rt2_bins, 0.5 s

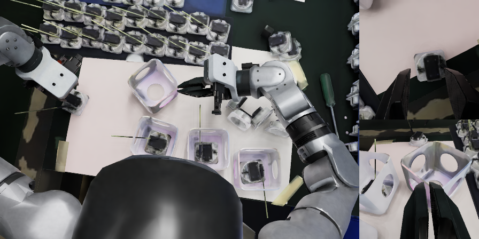R 259 12 89, -11 93 -34, 99 9 -8, 4. L 230 239 72, -18 -33 -93, -88 47 1, 35. Camera 86 -4 703, 18 2 -98, 13 -99 0

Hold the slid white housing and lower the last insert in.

0 131 130 127 129 127 132 245 126 132 125 128 129 132 145
